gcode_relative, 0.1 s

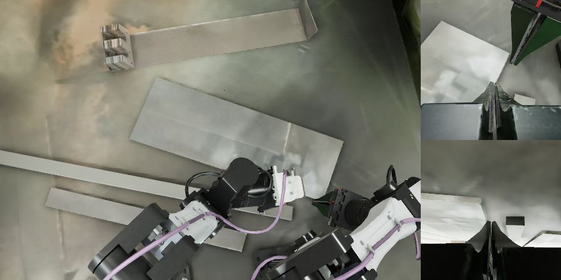R 111 -231 35, 22 24 -95, -86 50 -8, 1. L 148 -177 48, -1 -94 -33, -100 2 -3, 1. Camera 18 25 1027, 27 -4 -96, -15 -99 0

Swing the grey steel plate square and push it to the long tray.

T1 G91 G1 X-2.4 Y1.2 Z-4.2 A-0.2 B-0.1 C0.1 S0.9
T2 G91 G1 X-2.1 Y1.1 Z-3.1 A0.0 B0.0 C0.0 S1.4
